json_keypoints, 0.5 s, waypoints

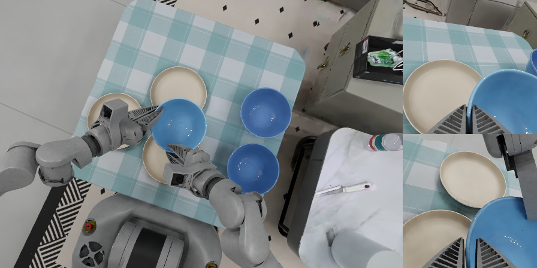R 521 24 152, 20 60 -78, 95 7 30, 14. L 624 101 149, 63 -39 -67, -24 -92 31, 4. Camera 526 -60 976, 9 2 -100, 32 -95 1
{"right": {"points": [496.9, -47.4, 245.1, 504.6, 23.1, 146.8, 536.9, 25.6, 157.1]}, "left": {"points": [549.1, 147.4, 229.5, 621.4, 89.5, 152.3, 627.2, 111.6, 144.8]}}

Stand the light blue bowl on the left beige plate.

{"right": {"points": [481.3, -67.3, 280.3, 479.0, 1.8, 178.0, 534.4, 5.6, 195.9]}, "left": {"points": [548.8, 146.1, 229.2, 621.7, 90.2, 151.4, 626.5, 108.6, 145.2]}}
